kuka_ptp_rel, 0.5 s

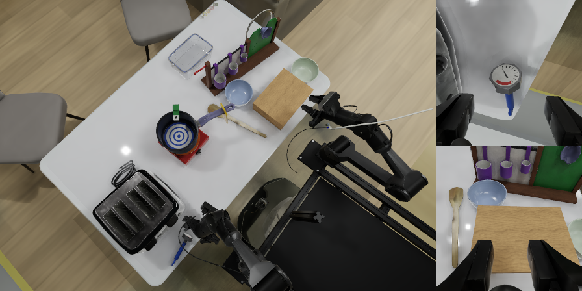R joints -12 30 -36 12 39 -13, 207 -301 244, 84 -7 -54, -3 -100 8, 29. L joints -11 84 -42 37 58 45, 231 353 85, 15 47 -87, -97 -8 -22, 64. Camera 216 227 1154, 16 -19 -97, -77 -64 0

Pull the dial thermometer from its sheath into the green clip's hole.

R: GRIP(29.0)
L: PTP_REL {A1 5.15, A2 5.74, A3 2.68, A4 4.24, A5 -9.16, A6 -2.59}
L: GRIP(64.4)
